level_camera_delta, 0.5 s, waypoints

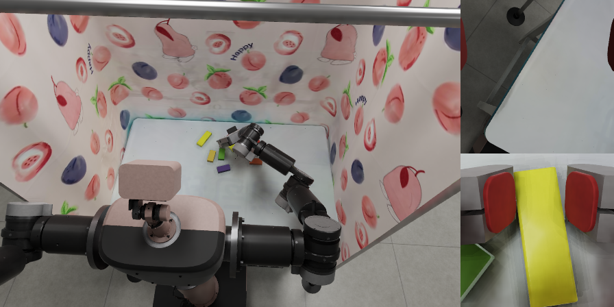R -22 1213 838, -28 84 47, 86 0 51, 28. L -626 869 508, 8 82 57, 83 -38 42, 104. Camera 1231, 0 85 53, 100 0 0

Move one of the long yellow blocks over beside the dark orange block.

R502475500500500499501 L500500500500500500502
